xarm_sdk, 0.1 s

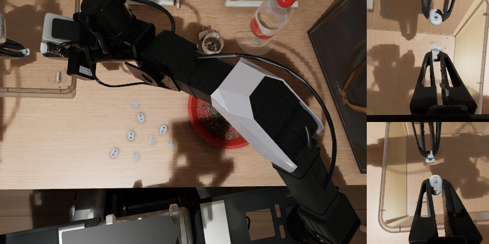R 372 127 168, 18 85 -50, 98 -21 1, 12. L 377 184 168, -3 -66 -75, -100 5 0, 8. Camera 149 -19 850, 10 -9 -99, -14 -99 8
right.set_servo_cartesian([372.3, 126.9, 167.5, 178.6, -60.1, 79.4])
right.set_gripper_position(96)
left.set_servo_cartesian([376.9, 184.1, 167.8, -179.8, -41.0, -93.0])
left.set_gripper_position(63)

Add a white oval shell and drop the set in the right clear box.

right.set_servo_cartesian([372.4, 134.0, 161.1, 179.7, -59.6, 78.6])
right.set_gripper_position(61)
left.set_servo_cartesian([377.8, 182.3, 167.2, -179.5, -41.1, -93.7])
left.set_gripper_position(25)
